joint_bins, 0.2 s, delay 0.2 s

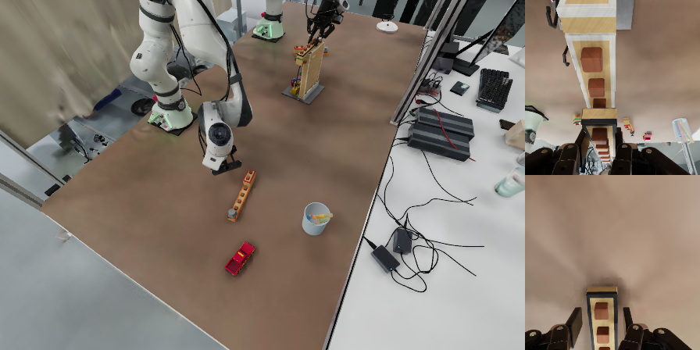R joints 22 26 -43 -136 30 121 -8, 341 -639 25, -38 30 -88, -61 -80 -1, 49. L joints -13 21 -31 -105 -45 141 -92, 489 -20 298, -6 -71 -70, 100 -9 0, 31. Camera 850 -1135 850, -29 50 -82, 87 49 -1

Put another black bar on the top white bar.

128 128 128 128 128 128 128 1 129 128 127 126 125 130 132 0
